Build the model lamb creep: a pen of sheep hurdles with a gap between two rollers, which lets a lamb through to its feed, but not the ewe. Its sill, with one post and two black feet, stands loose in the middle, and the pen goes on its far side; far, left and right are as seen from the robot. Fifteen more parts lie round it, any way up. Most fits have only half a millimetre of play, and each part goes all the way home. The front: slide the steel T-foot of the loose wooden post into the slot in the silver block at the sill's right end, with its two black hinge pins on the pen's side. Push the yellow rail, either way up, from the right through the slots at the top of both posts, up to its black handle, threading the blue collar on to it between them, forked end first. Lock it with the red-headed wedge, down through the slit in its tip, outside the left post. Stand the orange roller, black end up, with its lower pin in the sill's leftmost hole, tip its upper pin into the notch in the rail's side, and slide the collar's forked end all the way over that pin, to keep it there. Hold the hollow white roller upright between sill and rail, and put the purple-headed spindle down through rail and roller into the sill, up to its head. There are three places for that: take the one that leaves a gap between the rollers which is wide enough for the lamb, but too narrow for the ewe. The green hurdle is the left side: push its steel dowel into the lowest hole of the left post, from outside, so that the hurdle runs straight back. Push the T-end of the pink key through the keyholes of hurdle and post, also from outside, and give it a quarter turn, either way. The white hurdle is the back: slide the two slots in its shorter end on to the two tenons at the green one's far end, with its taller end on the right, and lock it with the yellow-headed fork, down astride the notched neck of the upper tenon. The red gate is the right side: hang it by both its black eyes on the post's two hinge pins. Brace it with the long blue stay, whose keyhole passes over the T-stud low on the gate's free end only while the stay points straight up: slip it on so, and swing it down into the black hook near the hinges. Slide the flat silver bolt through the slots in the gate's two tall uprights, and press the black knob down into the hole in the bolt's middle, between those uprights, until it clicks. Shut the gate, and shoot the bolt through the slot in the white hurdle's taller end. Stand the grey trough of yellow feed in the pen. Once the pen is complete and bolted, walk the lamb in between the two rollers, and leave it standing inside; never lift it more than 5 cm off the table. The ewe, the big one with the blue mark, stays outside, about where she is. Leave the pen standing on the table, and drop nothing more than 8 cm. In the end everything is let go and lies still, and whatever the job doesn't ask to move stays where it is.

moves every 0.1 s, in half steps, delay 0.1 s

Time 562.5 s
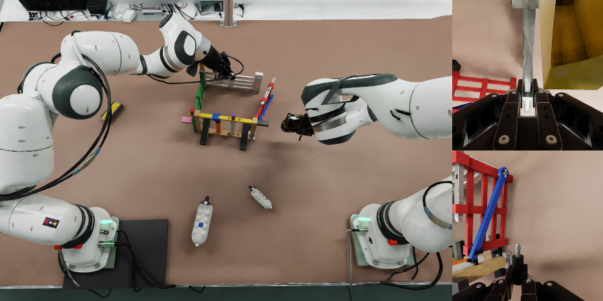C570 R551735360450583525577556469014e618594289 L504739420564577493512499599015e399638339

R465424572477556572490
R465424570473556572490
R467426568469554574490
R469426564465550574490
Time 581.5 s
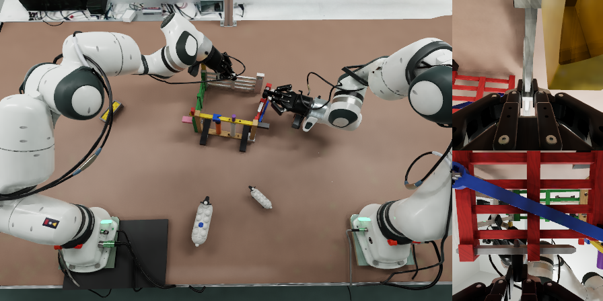C570 R532724391406499533467501406014e616614327 L506739419564577492513499599015e399638339

R470508510500472500490
R470508510498474500490
R474508508500480500490
R480508506500486498490
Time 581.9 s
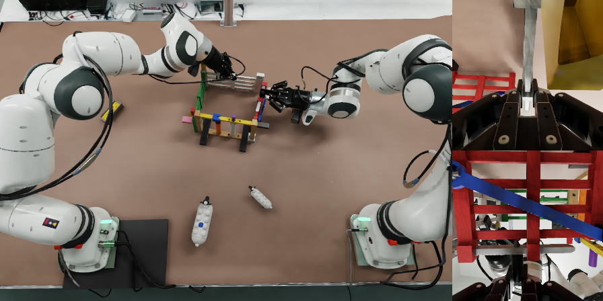C570 R529724392402499520480501402014e616617330 L506739419564577492513499599015e399638339

R486508504500490498490
R488508504500494498490
R492508502
R492508502
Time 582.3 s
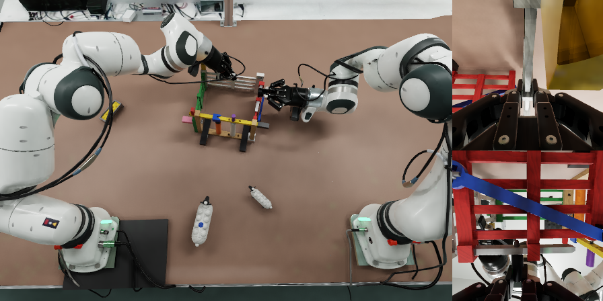C570 R527724392401499515485501401014e616619331 L506739419564577492513499599015e399638339

R494508502
R494508502
R494508502
R494508502
R494508502
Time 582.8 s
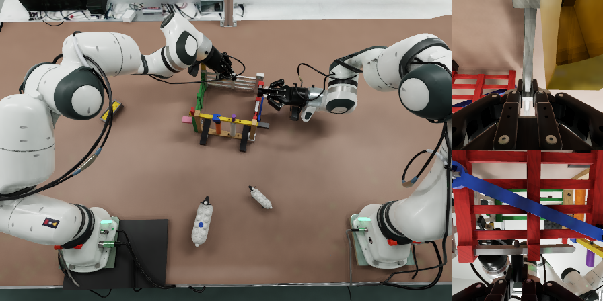C570 R527724392401498514486501401014e616619331 L506739420564577492513499599015e399638339

R496508502
R498508500
R500508500
R500508500
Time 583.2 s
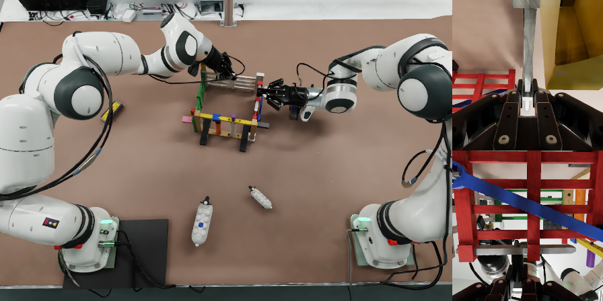C570 R526724393401499514486501401014e615619331 L506739420564577492513499599015e399638339

R500508500
R500508500
R500508500
R500508500
R500508500
R500508500498504496490
R500508500498508492490
R498510500498508492490
R498510500498506492490
R498508500498504492490
R498508500498502492490
